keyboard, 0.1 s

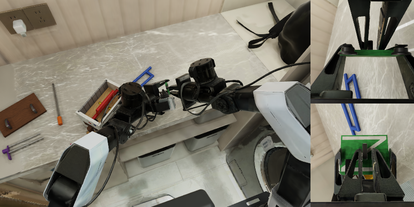R 60 584 409, -56 64 52, 29 75 -60, 15. L 46 586 409, 70 26 67, 29 75 -60, 66. Camera 675, 0 85 52, 100 0 0

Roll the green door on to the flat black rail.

R> d2 r2 z6 L> x41
